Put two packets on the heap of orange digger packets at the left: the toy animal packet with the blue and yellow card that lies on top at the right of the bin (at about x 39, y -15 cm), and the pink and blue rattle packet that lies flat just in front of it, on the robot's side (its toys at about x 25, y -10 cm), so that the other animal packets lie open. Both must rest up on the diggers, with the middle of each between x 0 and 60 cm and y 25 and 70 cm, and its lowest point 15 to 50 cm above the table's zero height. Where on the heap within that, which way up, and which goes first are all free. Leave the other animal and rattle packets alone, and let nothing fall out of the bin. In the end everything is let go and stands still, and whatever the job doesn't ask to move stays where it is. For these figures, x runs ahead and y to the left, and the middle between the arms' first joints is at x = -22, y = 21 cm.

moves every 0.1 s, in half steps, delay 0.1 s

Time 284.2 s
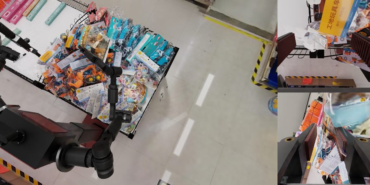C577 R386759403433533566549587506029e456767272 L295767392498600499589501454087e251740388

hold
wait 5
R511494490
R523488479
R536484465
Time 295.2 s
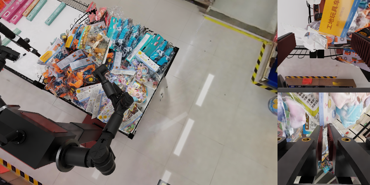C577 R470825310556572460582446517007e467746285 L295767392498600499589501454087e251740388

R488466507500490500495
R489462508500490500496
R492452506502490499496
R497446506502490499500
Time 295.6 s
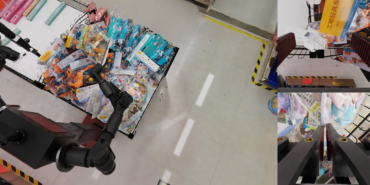C577 R467818312559573465581446523003e467744286 L295767392498600499589501454087e251740388

R498442505500490500500
R497442508500492500500
R497436508500492500500
R497428508503494501500
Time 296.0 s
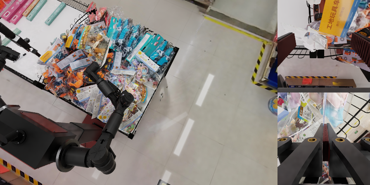C577 R466806312561572468579446530000e469740288 L295767392498600499589501454087e251740388

R497426508503494501500
R497422511502494499500
R498432510500494500500
R497444508e506452515
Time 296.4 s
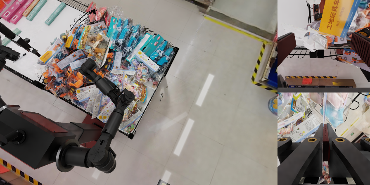C577 R466791314563573472577446533000e471733291 L295767392498600499589501454087e251740388

R498460505502498499500e507458512
R500470504
R501486502
R501496502
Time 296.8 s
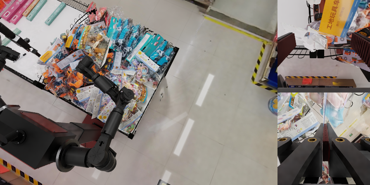C577 R465784315563573473577446534000e471727293 L295767392498600499589501454087e251740388

hold
hold
R495490503503494501500
R489480508504488500500
R480466513509482500500
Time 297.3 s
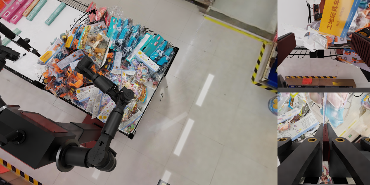C577 R465782315563573476576446536000e471726293 L295767392498600499589501454087e251740388

R474458516512476501500
R468448521514470501500e503448510
R463442524517468502500e501436511
R457438530519466501500
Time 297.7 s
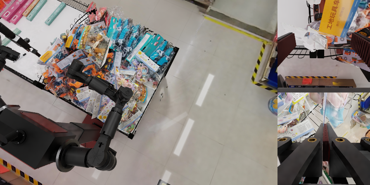C577 R459773319566575494569443544000e471719295 L295767392498600499589501454087e251740388

R451442531519464501500
R453456527510462502500
R457466525504462500500e496442505
R458472522503462501500e499440503
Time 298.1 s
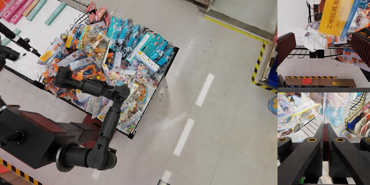C577 R450763324563575518557439555000e469710296 L295767392498600499589501454087e251740388

R460470523502460499500
R458476524502462499500
R454478524503462501500
R452480525501462502500e503458496
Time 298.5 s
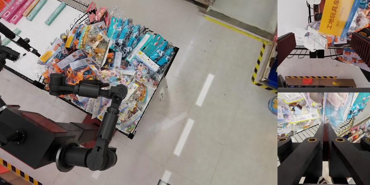C577 R441758329555575535538439570000e469701297 L295767392498600499589501454087e251740388

R452480525500464500500e506456494
R453478527502464499500
R452480525503462501500
R452484525503462501500
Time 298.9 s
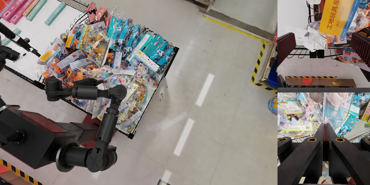C577 R431755334543575549518439577000e470694296 L295767392498600499589501454087e251740388

R455486526501462502500
R456488528502462504500
R458490527504464503500
R458492527504464503500
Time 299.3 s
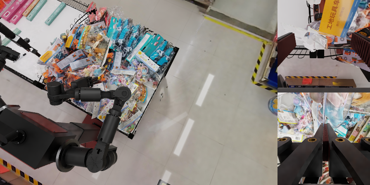C577 R421752340527575560495439579000e476691294 L295767392498600499589501454087e251740388

R459492526505464504500
R462494527506464506500e556488477
R465498528506464506500e558490474
R465500528505464504500
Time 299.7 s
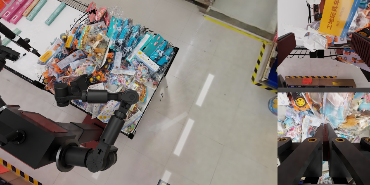C577 R412751345506574567475436573000e485690290 L295767392498600499589501454087e251740388

R465500528505464504500
R465502528506466506500
R467504527506466506500
R467508524505464504500e556504464
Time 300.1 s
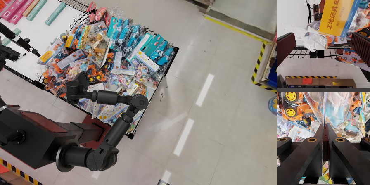C577 R404751351485571569458433561000e497692285 L295767392498600499589501454087e251740388

R470510525503464505500e555504462
R477516526505470509500
R477520526507476512500
R477532521511488521500
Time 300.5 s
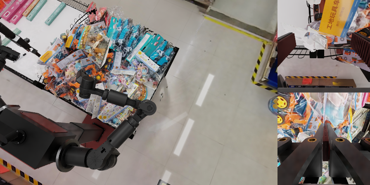C577 R396754355465567565446428545000e507696278 L295767392498600499589501454087e251740388

R478540523515500533500
R483552518516502535500e535576463
R485558515516502535500e529590460
R488558511516500530500
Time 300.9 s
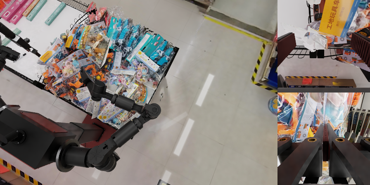C577 R392761361450549572465413535000e514710271 L295767392498600499589501454087e251740388

R489558508515500528500
R492550506512502523500
R497546506509502518500
R497548504503500510500
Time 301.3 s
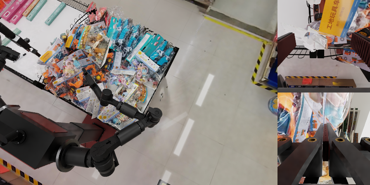C577 R390771363444532576482405526000e516731263 L295767392498600499589501454087e251740388

R498552501
R497542499
R499534498
R500526500
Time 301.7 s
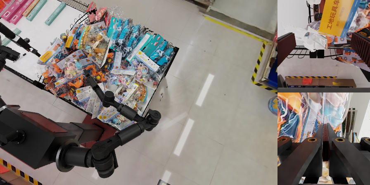C577 R390780364443529576484404525000e514741259 L295767392498600499589501454087e251740388

R500524500
R500516500500500500525
R500508500500500500525
R500504500500500500522
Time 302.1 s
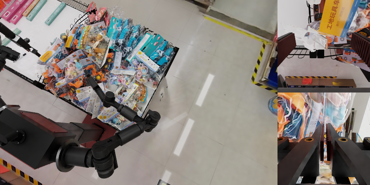C577 R390783364442529577485404524012e513743257 L295767392498600499589501454087e251740388

R500500500500500500505
hold
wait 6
R508496489500494500500
R516492478500488500500
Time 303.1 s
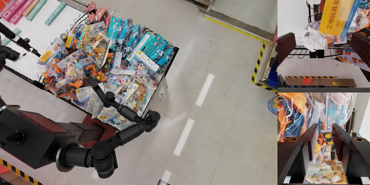C577 R390783364442529576485404525024e514742257 L295767392498600499589501454087e251740388

R526482473500482500500
R533476469500476500500
R541470479501474497500
R543466487501474497500
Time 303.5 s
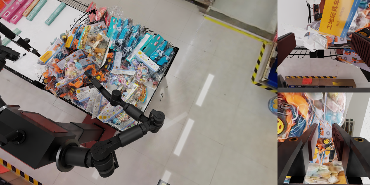C577 R394779357431529566482404523024e522726257 L295767392498600499589501454087e251740388

R537468492502478499500
R529474496502482499500
R520482496501486497500
R512486498501490497500
